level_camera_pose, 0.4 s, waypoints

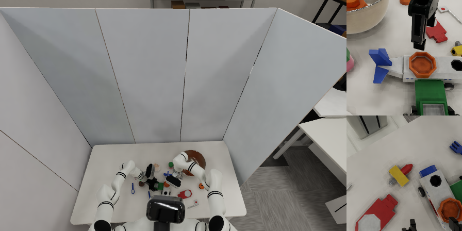R 17 1213 427, -13 99 -10, -88 -7 47, 59. L -111 1267 430, 52 85 -8, -10 -3 -99, 50. Camera 1295, 1 75 66, 100 -1 0
R504803357487599490412493547059 L472817357552585492490497401050

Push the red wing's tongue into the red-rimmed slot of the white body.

R518806352472595484435493575060 L473817361552585493489498401033
